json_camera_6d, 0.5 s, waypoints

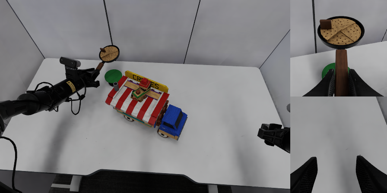R 351 90 468, 15 -12 98, 97 20 -12, 47. L -203 -100 698, 44 -49 75, 90 29 -33, 17. Camera 695, 0 -56 -83
{"right": {"position": [0.351, 0.090, 0.468], "rotation": [0.180, -0.973, -0.146, 0.972, 0.198, -0.124], "gripper": 0.047}, "left": {"position": [-0.203, -0.100, 0.698], "rotation": [0.052, -0.821, -0.568, 0.898, 0.287, -0.332], "gripper": 0.017}}

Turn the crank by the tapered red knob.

{"right": {"position": [0.351, 0.090, 0.467], "rotation": [0.179, -0.973, -0.146, 0.972, 0.198, -0.124], "gripper": 0.048}, "left": {"position": [-0.213, -0.069, 0.741], "rotation": [0.236, -0.839, -0.490, 0.863, 0.413, -0.292], "gripper": 0.000}}
